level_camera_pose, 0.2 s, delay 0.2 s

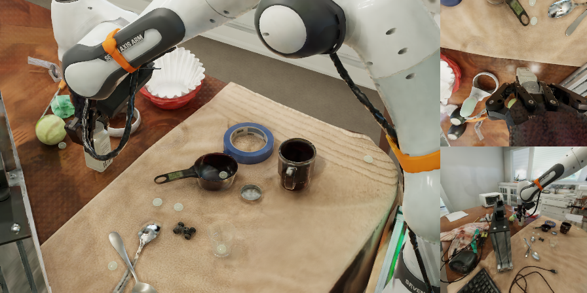R -250 1009 1088, 0 100 -1, -48 -1 -88, 43. Camera 1084, 0 68 73, 100 0 0
R438752522500600499452499412043

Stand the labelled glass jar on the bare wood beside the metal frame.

R436756522500600500455500411002
